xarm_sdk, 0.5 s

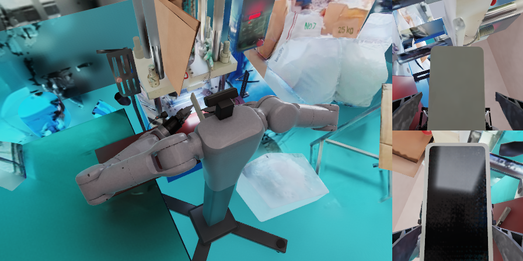R 253 -25 205, 33 94 12, 35 -1 -94, 69. L 278 10 216, 31 -94 12, -34 1 94, 82. Camera -396 307 1159, 50 -24 -83, -43 -90 0
right.set_servo_cartesian([253.0, -25.0, 204.7, -83.0, -19.0, -21.7])
right.set_gripper_position(713)
left.set_servo_cartesian([277.7, 9.9, 216.1, 82.6, -18.7, 20.4])
left.set_gripper_position(839)

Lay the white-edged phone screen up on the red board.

right.set_servo_cartesian([253.2, -25.1, 204.6, -83.0, -19.0, -21.7])
right.set_gripper_position(574)
left.set_servo_cartesian([271.7, 25.1, 225.4, 82.8, -18.6, 20.3])
left.set_gripper_position(850)
